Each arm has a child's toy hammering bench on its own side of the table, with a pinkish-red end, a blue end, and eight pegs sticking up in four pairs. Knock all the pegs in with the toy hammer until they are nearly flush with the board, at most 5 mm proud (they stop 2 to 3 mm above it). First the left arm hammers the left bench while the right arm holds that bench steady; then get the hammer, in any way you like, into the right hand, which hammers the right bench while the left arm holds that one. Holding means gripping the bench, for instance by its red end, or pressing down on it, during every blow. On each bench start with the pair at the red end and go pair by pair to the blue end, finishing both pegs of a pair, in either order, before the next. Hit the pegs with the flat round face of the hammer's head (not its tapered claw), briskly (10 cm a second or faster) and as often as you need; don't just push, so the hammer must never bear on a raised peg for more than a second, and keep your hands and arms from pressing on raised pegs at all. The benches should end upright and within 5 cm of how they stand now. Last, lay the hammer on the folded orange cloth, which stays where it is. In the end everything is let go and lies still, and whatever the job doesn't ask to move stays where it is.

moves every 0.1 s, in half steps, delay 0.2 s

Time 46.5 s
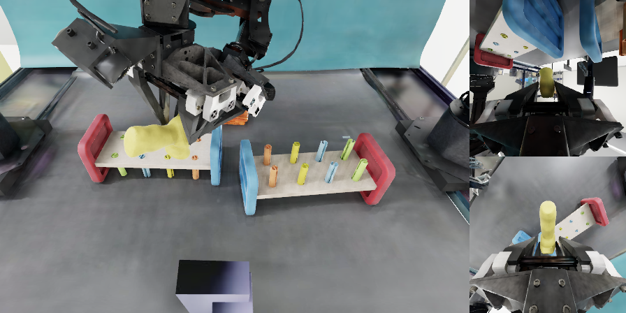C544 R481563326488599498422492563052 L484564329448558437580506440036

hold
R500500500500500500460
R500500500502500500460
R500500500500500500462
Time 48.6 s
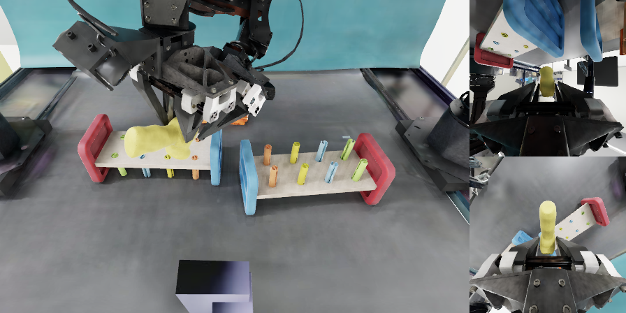C544 R481563326488599498422492563037 L484563329448558438579506439053

R516496497504494498490 L536464550
R534492492508488496490 L534474548499504486500
R549482486512484497490 L532484543497508470500
R553472478512482499490 L525496533498512460500
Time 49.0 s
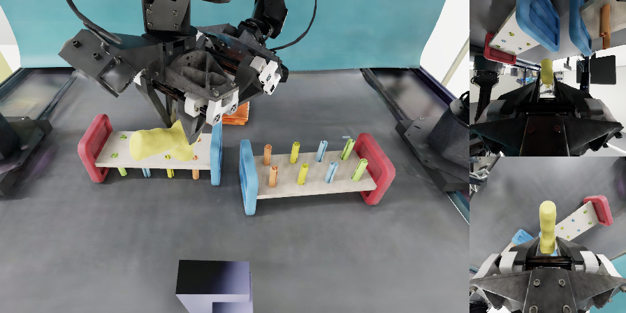C544 R483565327491600500421493561037 L490557335448559438579505439053

R553470478512482499490 L519506527498512458500
R553474484512482499490 L515504519500512456500
R550476490512482497490 L511502515500514454500
R550478492512482497490 L510504510500514454500
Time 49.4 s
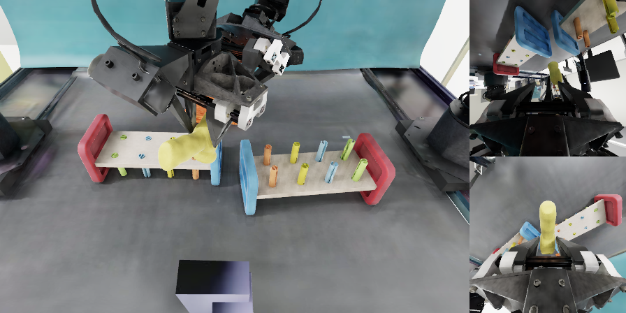C544 R492564324495600506416492553037 L495557340458568440573486433053

R550480492510484496490 L508506508500514456500
R552480494510484496490 L508506506500514456500
R552480494510484496490 L510506506502514456500
R550480496512484497490 L510506504502514456500
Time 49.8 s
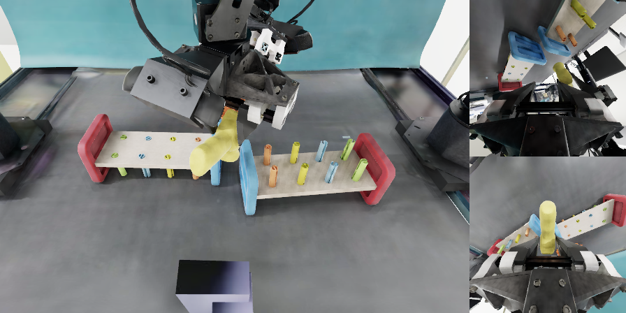C544 R500562323497599512411492544037 L497559340473577442560467427053

R552482496512484497490 L510508502502516456500
R552484496512482497490 L510508500502516454500
R552484496510482496490 L508508498502516454500
R554486498510482496490 L510508496502516454500
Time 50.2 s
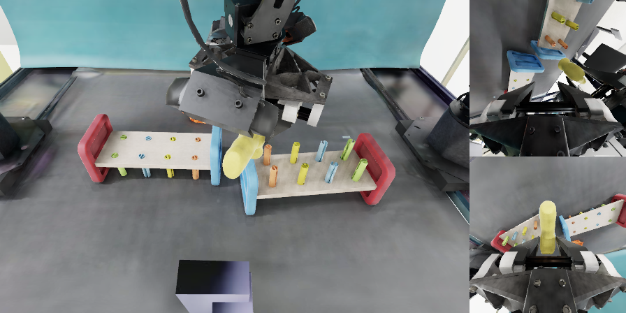C544 R509560323499598518407493535037 L499561341488582445542453422053

R554488500510484496490 L510508494504516456500
R554488500512484497490 L510508492504516456500
R554488500512482497490 L510508492504516456500
R556490501512482497490 L510508492506516456500
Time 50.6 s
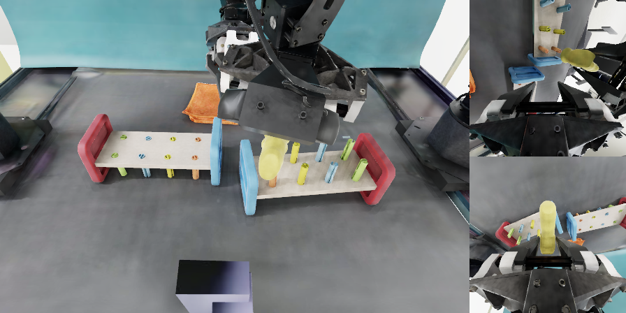C544 R518559322500597524404494526037 L501563340505584446520446418053

R556490501512482497490 L510508490506516456500
R556492503512482497490 L511508486508516454500
R556492503512482497490 L511508486508516456500
R558494505512484497490 L509510484510516456500
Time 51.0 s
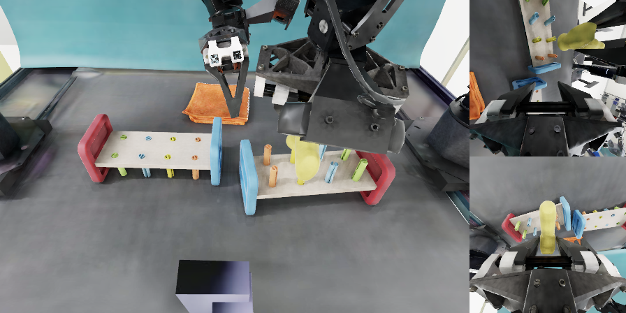C544 R527558322499596530401494516037 L503565339522582447497446416053

R560494503512482495490 L509510486510514456500
R560494503512482495490 L509510486510514456500
R560494503510482496490 L509508486512514458500
R556496505510484496490 L509508486512512462500
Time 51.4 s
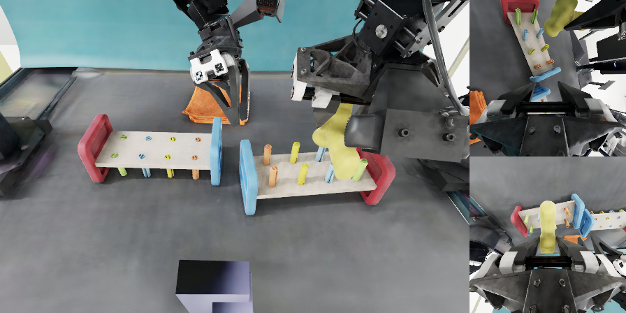C544 R537556323498594535400496506037 L505566337539576449474455414053

R550498504510484496490 L507508486512510466500
R542500504510486496490 L503508488509508472500
R526500503508492496490 L500506494505504484500
R520502503506492496490 L498506494505502488500
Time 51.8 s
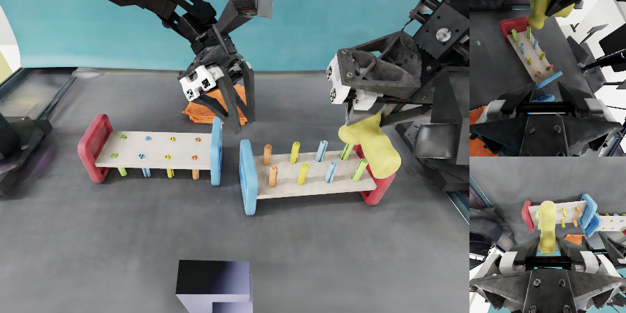C544 R546555323496592539400497497037 L507567336552569450458469414053

R520502505506494496490 L498506494507504488500
R522502503508492498490 L498506492507504488500
R520502503508492498490 L498508492505504488500
R520502503506492498490 L498506494505504488500
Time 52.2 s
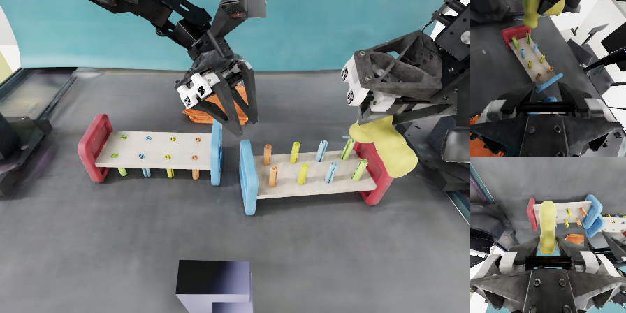C544 R550555323496591540400498494037 L508567335557566451454476414053

R520502503506494498490 L498506492505504488500
R516502503506496498490 L496508494504504492500
R510504502506496498490 L494506494504502496500
R506504502 L494506498
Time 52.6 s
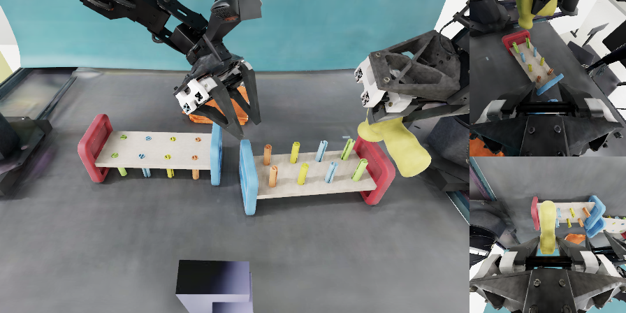C544 R553554323495591542400499490037 L509567334561563451451481415053

R504504502 L494506498
R502504502 L494506498
R502504502 L494506498
R502504502 L494506498
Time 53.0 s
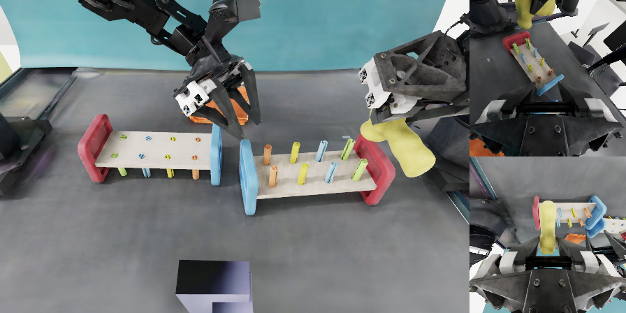C544 R553554323494590543401499489037 L509568334561562452451482415053

L496504498
R500504500
hold
hold
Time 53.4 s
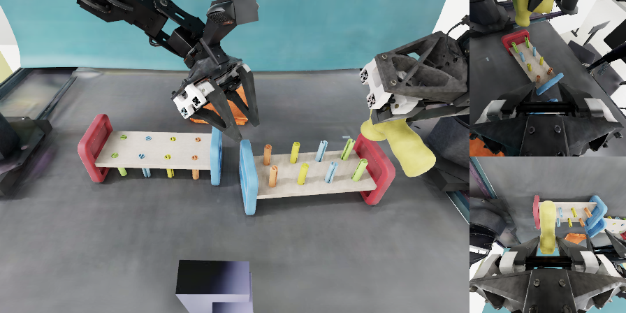C544 R554554324494590543401499489037 L508568334561563452450483415053

hold
hold
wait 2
R502502498 L502512500500502500460
R502504498498500500490 L504520502500502498460
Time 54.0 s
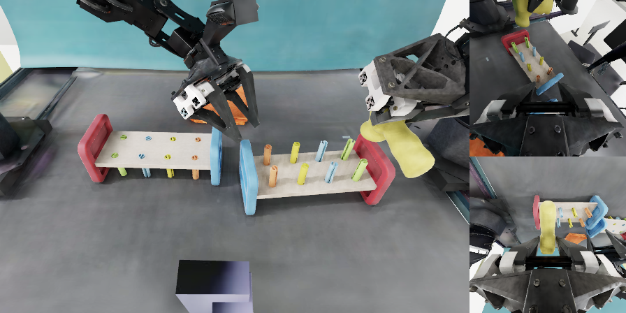C544 R554555324495590544401500489037 L508568334561563452450483415053

R502506498 L502538502500500500460
R502506498496500502490 L500552504500498504479
L500556504498498504495
L498554500
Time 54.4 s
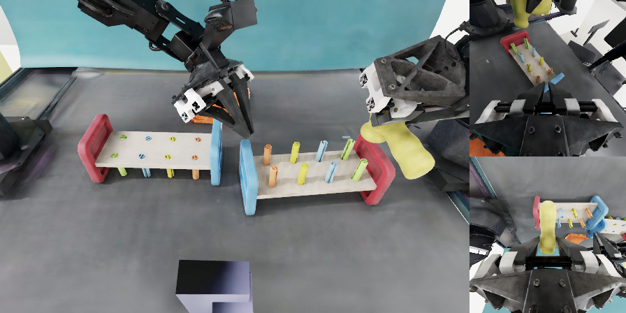C544 R554555324495590544401499489037 L509570334562562452449485415003

L498548502
L498544502
L494546502500500508500
L492552502500500508500
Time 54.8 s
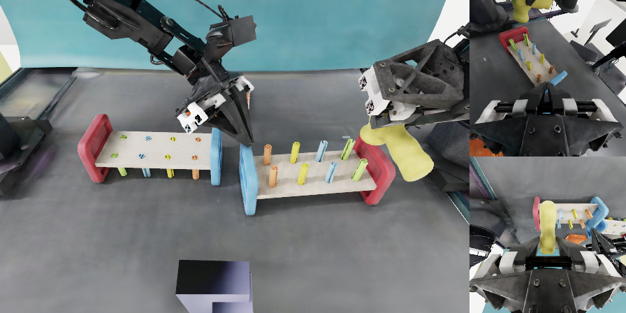C544 R554556323494590543401499489037 L510575334563560451449485415000

L490554502502500508500
L490560504502500510500
L488562501501502512500
L486560501501502512500
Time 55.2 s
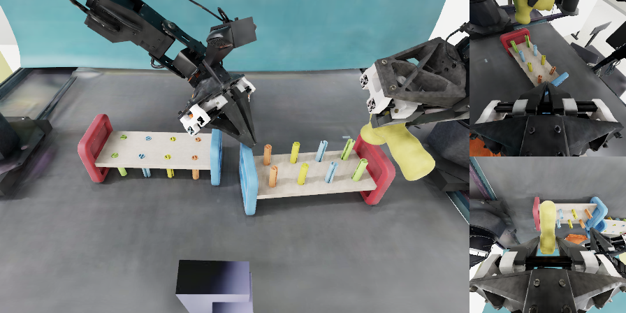C544 R554556323494590543401499489037 L511575334565558451449486415000

L484558501501502512500
L482558501501502514500
L482558501503502514500
L482558501503502514500
